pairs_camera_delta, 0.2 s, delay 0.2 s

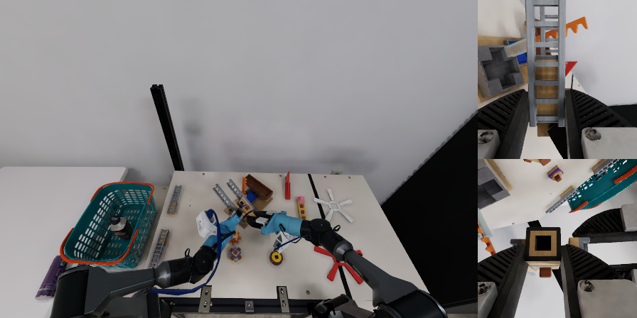R 51 219 739, -80 -2 60, -60 13 -79, 31. L -7 207 721, 40 -32 86, 52 -69 -50, 31. Camera 853, 3 -70 -71

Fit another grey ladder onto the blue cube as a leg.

R: position x=+0 y=+0 z=+0 rotation rx=+0.1 ry=+0.1 rz=+0.0 grip=-31 | L: position x=+4 y=-2 z=+3 rotation rx=+0.2 ry=+0.4 rz=-0.1 grip=-31
